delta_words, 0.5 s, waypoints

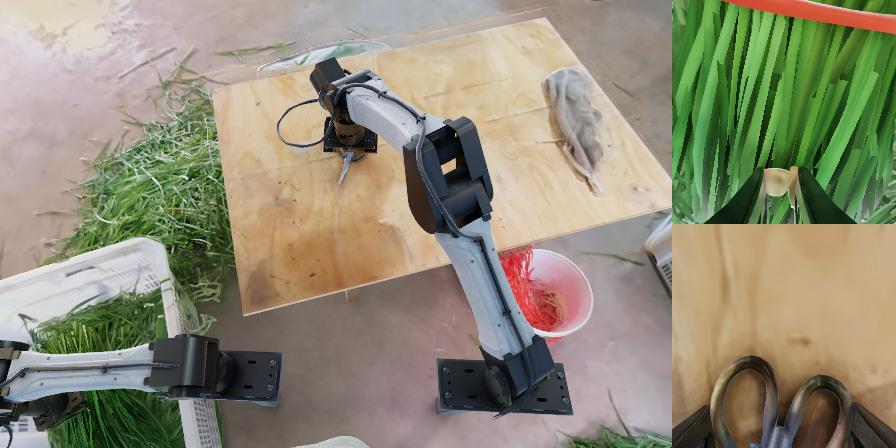R 5 712 573, 4 94 33, 100 -1 -7, 65. L -661 1033 66, 1 100 0, 78 -1 63, 17. Camera 1220, -4 88 47, 100 4 0

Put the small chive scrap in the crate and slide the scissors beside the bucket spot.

R down 1 open 20 L right 0 tipaway 0 open 17
